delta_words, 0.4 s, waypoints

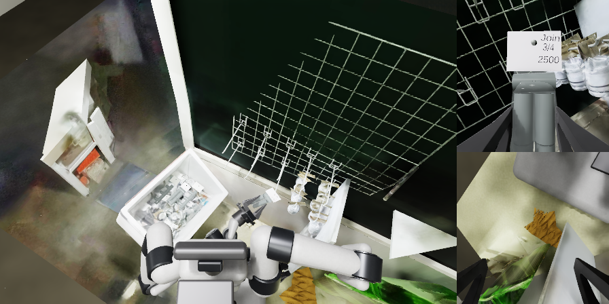R 190 1244 143, 7 91 -40, -36 40 85, 89. L 134 1098 398, 80 -14 59, 59 38 -71, 41. Camera 1822, 0 86 50, 100 0 0

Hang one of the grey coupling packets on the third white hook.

R right 0 L right 1 down 2 away 3 ccw 1 tipright 1 close 13
